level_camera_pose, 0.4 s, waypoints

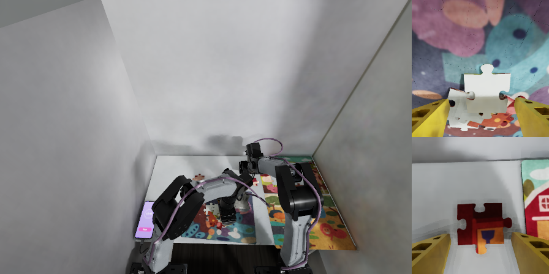R 213 806 560, 3 86 51, 100 -2 -3, 67. L 58 795 325, -10 100 -1, 16 1 -99, 71. Camera 821, -2 71 71, 100 3 0
R553702390503586551600498497067 L515699331490600499516501401071

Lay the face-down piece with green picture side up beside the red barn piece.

R553702390503586551600498497066 L513701330486599498516500401071
